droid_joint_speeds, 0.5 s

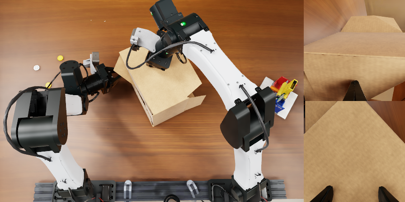R joints 30 123 116 -64 -14 -42, 405 29 160, 15 37 -92, 95 -30 3, 48. L joints 5 114 39 46 60 -63, 397 131 77, 50 -84 -24, 10 -22 97, 0. Camera 29 37 896, 30 -1 -95, -1 -100 0

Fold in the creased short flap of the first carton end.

[0.00, 0.00, 0.01, -0.01, 0.00, 0.00, 0.47, 0.00, 0.00, 0.00, -0.01, 0.00, 0.00, 1.00]
